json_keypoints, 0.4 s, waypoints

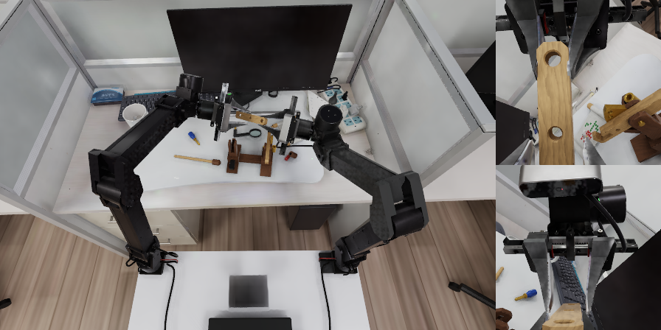R 346 -47 241, 24 97 4, 72 -20 66, 22. L 377 3 222, 0 -96 -28, -71 20 -67, 36. Camera -140 -10 833, 50 1 -87, 0 -100 -1
{"right": {"points": [316.9, -163.0, 236.6, 330.4, -42.3, 227.3, 360.7, -50.8, 255.0]}, "left": {"points": [377.5, 118.5, 254.9, 357.0, 8.8, 202.6, 397.2, -2.3, 240.6]}}

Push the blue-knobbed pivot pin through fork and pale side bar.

{"right": {"points": [313.4, -158.9, 237.4, 334.5, -40.1, 230.8, 355.0, -46.2, 250.7]}, "left": {"points": [385.7, 163.1, 263.5, 365.9, 61.6, 196.3, 406.0, 45.1, 233.7]}}
